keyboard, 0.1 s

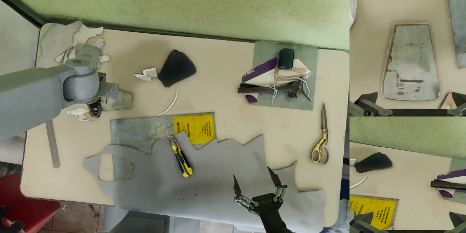R 223 717 -124, -19 57 80, 98 2 22, 102. L -256 852 110, -8 100 1, -12 0 -99, 102. Camera 914, 0 100 5, 100 0 0

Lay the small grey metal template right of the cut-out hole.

-
